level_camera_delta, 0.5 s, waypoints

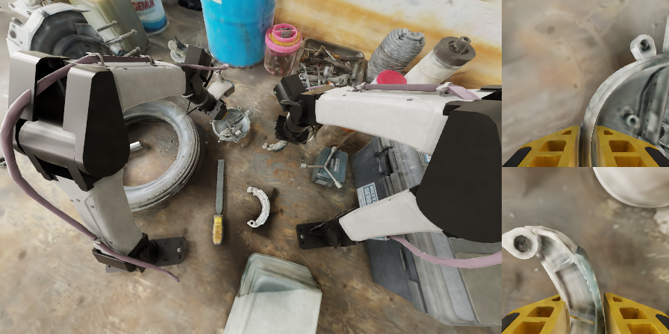R 153 493 299, 7 96 28, 96 1 -28, 23. L -86 506 403, 33 89 30, 75 -6 -65, 10. Camera 542, 5 94 35, 100 -5 0

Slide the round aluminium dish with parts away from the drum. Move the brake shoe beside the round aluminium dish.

R502526488498499499489 L517502496502505494490
